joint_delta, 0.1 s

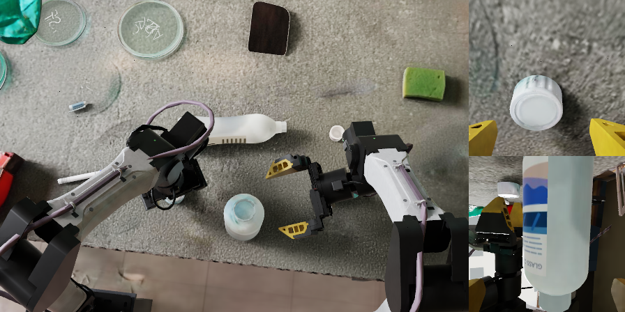R joints 10 106 63 -68 -68 66, 235 -81 123, -30 89 -35, -94 -33 -3, 92. L joints -32 99 63 -55 2 -60, 250 125 44, -2 -2 -100, 49 -87 1, 69. Camera 53 -19 1049, 27 3 -96, 12 -99 0

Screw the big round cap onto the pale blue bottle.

R501490480502482510501 L507493498499490492501
